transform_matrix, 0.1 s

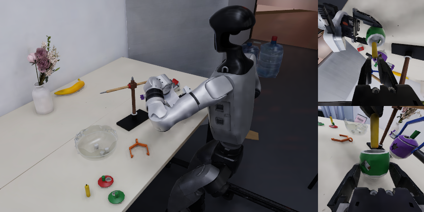R 244 -20 63, 67 69 -27, 74 -62 26, 60. L 247 23 141, 28 -65 -70, 46 74 -50, 12. Camera -264 889 718, 46 -72 -52, -84 -54 0
right matrix: -0.007 0.738 0.674 0.244 0.378 -0.622 0.685 -0.020 0.926 0.260 -0.275 0.063; gripper: 0.060
left matrix: -0.844 0.456 0.281 0.247 0.181 0.737 -0.651 0.023 -0.504 -0.499 -0.705 0.141; gripper: 0.012

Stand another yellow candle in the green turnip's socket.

right matrix: -0.007 0.739 0.674 0.244 0.379 -0.622 0.685 -0.020 0.926 0.260 -0.275 0.063; gripper: 0.045
left matrix: -0.848 0.452 0.276 0.241 0.188 0.744 -0.641 0.016 -0.495 -0.492 -0.716 0.131; gripper: 0.000
